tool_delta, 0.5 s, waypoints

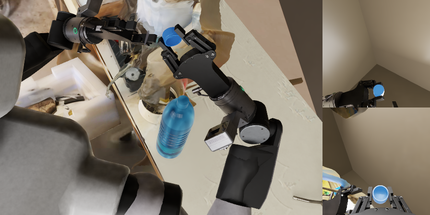R 58 394 359, -73 -62 28, 67 -73 14, 30. L 2 434 408, 69 -54 -48, -70 -68 -23, 49. Camera 851, 8 87 49, 100 -10 0

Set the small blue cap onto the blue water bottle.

R500500500500500500470 L497500576500500500499
